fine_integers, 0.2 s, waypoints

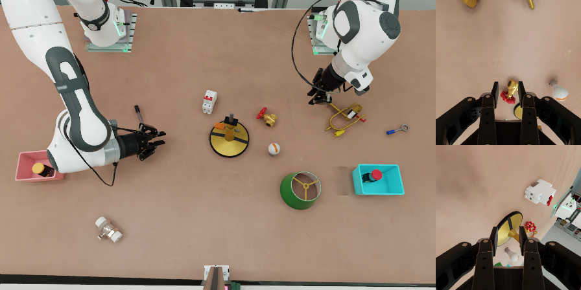R 535 -204 114, -43 68 -59, -67 19 71, 32. L 387 336 154, 5 -24 -97, 100 -2 5, 34. Camera 889 6 1027, -34 -1 -94, -1 100 0
53520,-20427,11395,13898,-23947,-14063,3231,38697,33646,15429,20966,20450,-2020,3394

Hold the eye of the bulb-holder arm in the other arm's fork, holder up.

51257,-25787,12246,17627,-24558,-10220,3424,37505,41679,13589,24984,16633,-2651,3430
